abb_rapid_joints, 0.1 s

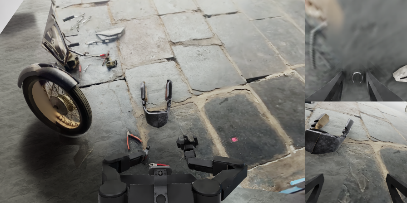R joints -37 46 89 -109 -47 -68 9, 440 -229 301, 93 -2 -38, 9 -95 28, 99. L joints 36 -14 -92 54 65 20 -47, 352 95 12, 1 0 -100, -52 -86 0, 36. Camera -82 49 1559, 55 -3 -83, -2 -100 2
T_ROB_R: MoveAbsJ [-36.8,46.0,88.7,-109.0,-47.2,-67.7,9.3], vmax, fine, tool0;
T_ROB_R: g_MoveTo 99.2;
T_ROB_L: MoveAbsJ [35.5,-13.6,-91.5,54.2,64.6,19.8,-47.2], vmax, fine, tool0;
T_ROB_L: g_MoveTo 35.7;

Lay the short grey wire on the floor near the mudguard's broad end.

T_ROB_L: MoveAbsJ [35.4,-13.7,-91.8,54.4,64.5,19.8,-47.5], vmax, fine, tool0;
T_ROB_L: g_MoveTo 30.8;
